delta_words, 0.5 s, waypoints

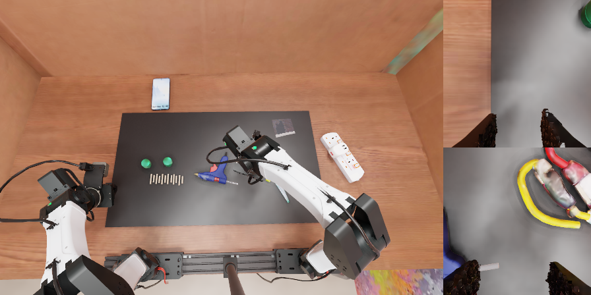R 106 745 215, 9 98 17, 93 -3 -36, 48. L -359 765 147, 0 91 40, 100 0 2, 30. Camera 853, 1 93 36, 100 -1 0

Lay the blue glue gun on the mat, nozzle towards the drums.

R right 3 up 9 near 3 ccw 1 tipleft 1 open 1 L right 0 tipaway 0
